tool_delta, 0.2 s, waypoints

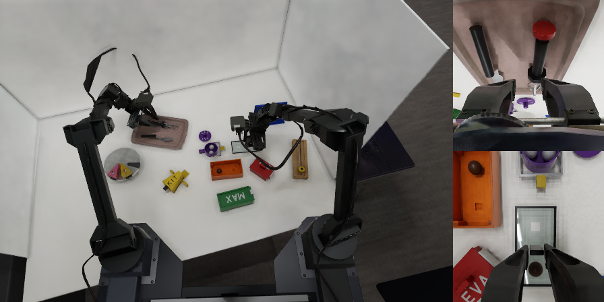R 71 886 508, -37 93 -4, -10 1 100, 16. L -304 890 612, 60 79 -10, 16 0 99, 30. Camera 942, -1 88 47, 100 1 0

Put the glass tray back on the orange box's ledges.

R530480485500500499490 L477470492494497494499
